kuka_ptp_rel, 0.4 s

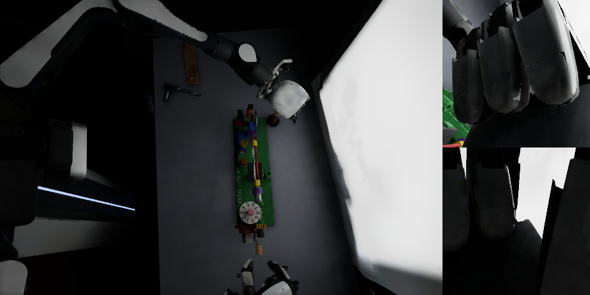R joints -51 -45 59 26 36 -35, 451 -238 139, 8 86 -51, -100 10 0, 33, tips 33 102 70, 35 42 75, 22 72 5, 35 72 -11, 51 70 -24. L joints 23 -75 99 85 -20 10, 604 224 110, -8 -7 -99, 68 -73 0, 40, tips 36 -104 74, 37 -38 75, 19 -71 12, 34 -70 -2, 41 -78 -26. Camera 358 -130 866, 3 29 -96, 99 -11 0

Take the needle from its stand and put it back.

R: GRIP(40.0)
L: PTP_REL {A1 2.53, A2 -0.97, A3 -0.58, A4 -8.30, A5 1.20, A6 7.82}
L: GRIP(38.2)
